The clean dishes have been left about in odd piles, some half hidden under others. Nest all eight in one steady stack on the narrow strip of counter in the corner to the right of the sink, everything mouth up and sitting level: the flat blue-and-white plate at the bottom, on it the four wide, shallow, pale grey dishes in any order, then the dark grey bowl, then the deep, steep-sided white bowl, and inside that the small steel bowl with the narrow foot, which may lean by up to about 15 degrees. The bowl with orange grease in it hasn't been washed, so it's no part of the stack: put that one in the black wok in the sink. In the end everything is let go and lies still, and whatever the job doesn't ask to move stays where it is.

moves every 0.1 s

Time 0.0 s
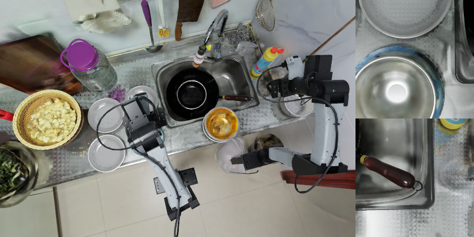C576 R601696332488588546597499526098 L468698298487589543597501526098

R511510499497498496460 L491507496501495496460
R523520498495496492460 L483515492502491492460
R527522498494496491470 L482516492503490490469
R529523498494494489487 L484515491505490488487
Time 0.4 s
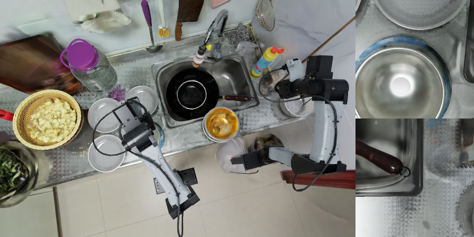C576 R606702330492591540596496528049 L462704295488591541593496537049

R531524498495492488494 L483514491507489488494
R528522499495492489500 L486513492507490489500
R529523498495490489500 L486513491508490488500
R532524498495489489500 L483514490509488487500
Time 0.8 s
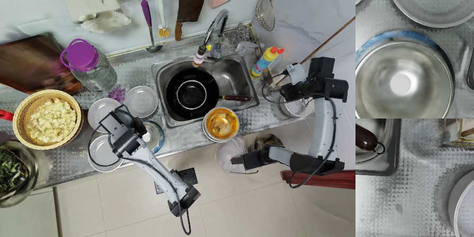C576 R615710329498594533593489535046 L454710290492590542585484550047

R526520498495491491500 L487510492508491489500
R525519497495489492500 L486512492508490489500
R527521497494488492500 L482515490508488488500
R523518497495490493500 L485514492507490489500
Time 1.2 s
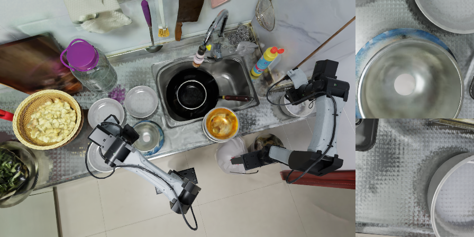C576 R623718327503596527588485545046 L447716285495589545575474561047

R524520497495489493500 L484515491507490488500
R527522495495488492500 L481516489509488488500
R524520495495490493500 L483514490508490489500
R526522494494489492500 L484514489508490489500
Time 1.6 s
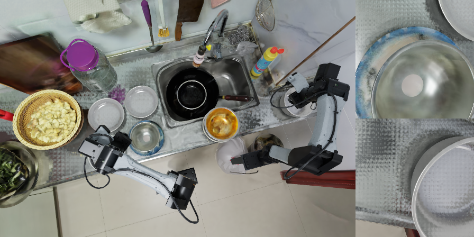C576 R631724326506597522583483554046 L440722280498588548562464569047

R529524494495489491500 L481514487508488489500
R527522493494490492500 L482513488508489490500
R528523491494489492500 L482515487508489490500
R532525492494489491500 L481515485509488490500
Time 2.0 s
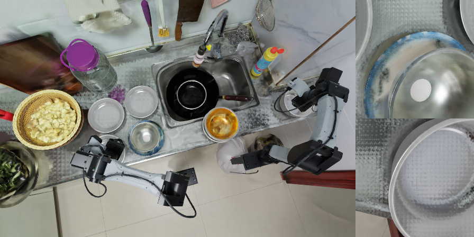C576 R639732324511598519576480562046 L433727273500586551548455576047

R529524491494490491500 L482514485509489491500
R518515493495492494500 L481515483509488490500
R510506496497495496500 L480516481510487490500
R506501499499497498500 L481515483510488492500
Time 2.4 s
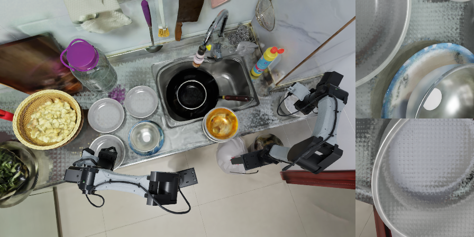C576 R644737322515598515570479568046 L427734265500584555531448579047

R505501500 L483516482510488492500
R504501500 L483516480511487492500
R504501500 L484516481510488493500
R504501500 L486518479510487493500
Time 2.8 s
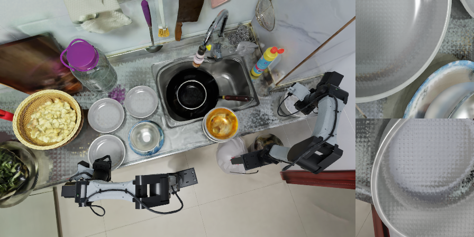C576 R644737322515598515569479569046 L421741257499580560515441579047

R504501500 L488518478510487494500
R504501500 L489518476510487494500
R504501500 L493511486508491495500
R503501500 L494508490508492497500
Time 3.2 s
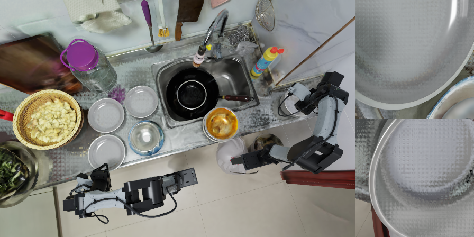C576 R645737322515598515569479569046 L418747249496578563501437578047

L494507491508493498500
L494508489508492497500
L495508490507493497500
L496506493507494498500
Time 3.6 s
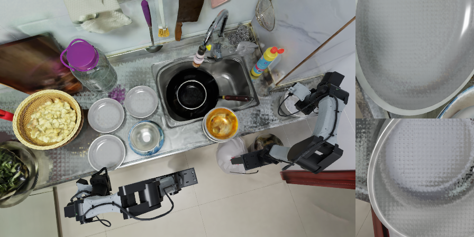C576 R645737322515598515569478569046 L417750245494576565495435576047

L496504495506495499500
L496504496506495499500
L496503496506495499500
L497504496506495499500
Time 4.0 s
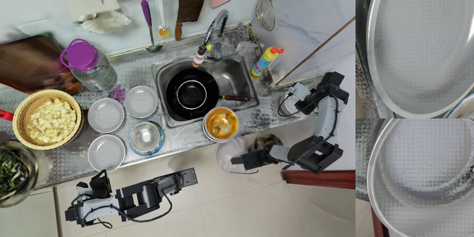C576 R645737322515598515569478569046 L416752243493575566491434574047

L497503496506496499500
L497501499506497499500
L497500500505497500500
L497498501505498500500
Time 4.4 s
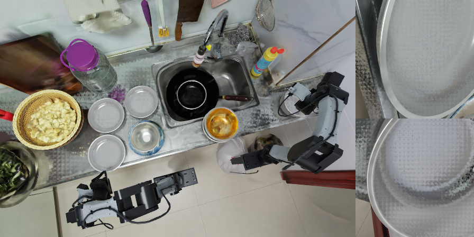C576 R645737322515598515569478569046 L416753242493574567489433573047

L498497502504498500500
L497497502504498501500
L497497502504498501500
L498497502504498500500
L498497502504498500500
L498497502504498501500
L498497502504498501500
L498497502504498500500
L498497502504498501500
L497497502504498501500
L498497502504498501500
L498496502504498501500
L498496502504498501500
L498496502504498501500
L498496502504498501500
L498496502504498500500
L498497501504498500500
L498498501503499500500
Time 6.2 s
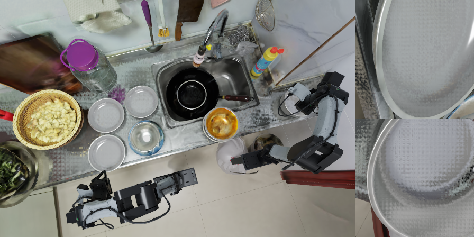C576 R645737322515598515569478569046 L416753242492573568489432572047

L498498501
L499499500
hold
L498499500
L498499500
hold
R498510498500500500518 L498510502
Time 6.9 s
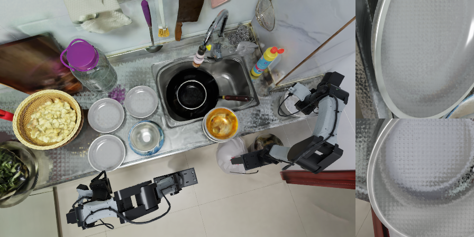C576 R645738322516598515569478569051 L415753242491572568489431571047

R497521495500500500518 L498522504
R495528491500500500508 L501530507
R494526490 L504531510502500497500
R496522492 L502525513
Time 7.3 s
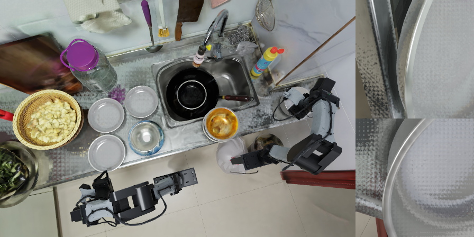C576 R644748319515598514569479569064 L414762242489572568489431571047

R498519495 L501520516
R500517498 L501515519
R501514500 L502513520
R501508500 L502509515501500497500
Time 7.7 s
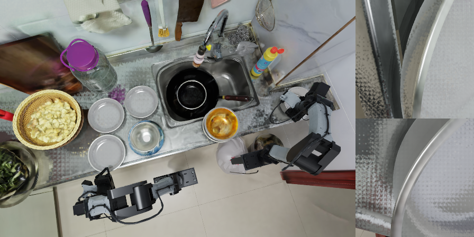C576 R644754319516597516569478568064 L414766246489572568489431571047

R501508500 L502509514501500497500
R501509501 L501509513
R501510501 L502510513
R500507500 L503507511501500497500
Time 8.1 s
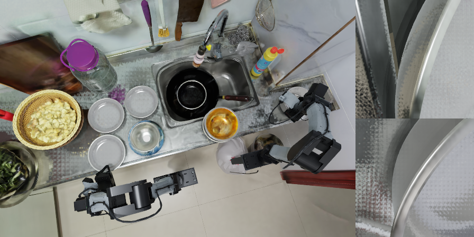C576 R644757319516597516569478568064 L414769248489572568489431571047

R501506501 L503505508
R501506501 L502503506
R501508501 L502502506
R501508500 L502502506
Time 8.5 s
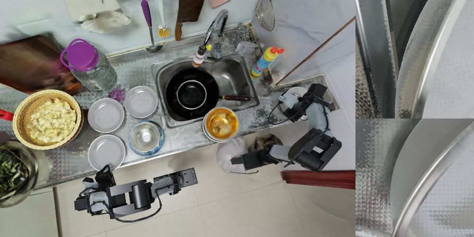C576 R645760320516597516569477568064 L414769249489572568487431571047

R501505500 L502502506
R500503500 L502502506
L502502506
L502502505
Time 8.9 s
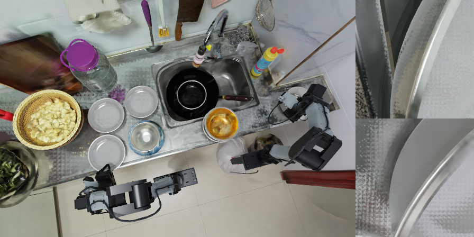C576 R645761320516597516569478568064 L414769250490572569487431571047

L501502503
L501501501
hold
hold
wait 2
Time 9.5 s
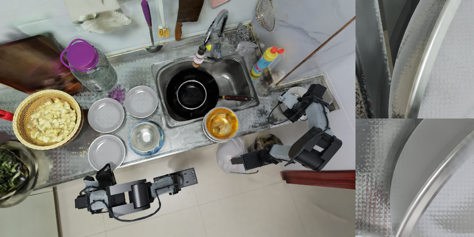C576 R645761320516597515569478568064 L414770250491572569487431571047

R500499500500500500460 L500499500500500500460
R500499500500500500460 L500499500500500500460
R500499500500500500460 L500499500500500500478
R500499500500500500476 L500501499499501500495
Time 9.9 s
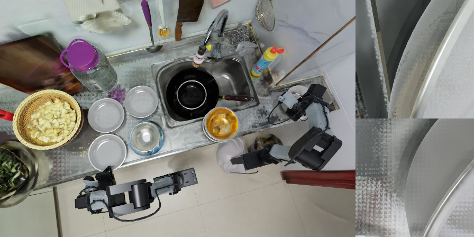C576 R645761320516597515569478568007 L414769251490571570487429570005

R500499500500500500493 L500502498
R500499500500500500495 L500502498
R500499500500500500495 L500502498
R500499500500500500495 L500502498
R497485500500502500495 L501485499
R495470500500503500495 L501469500
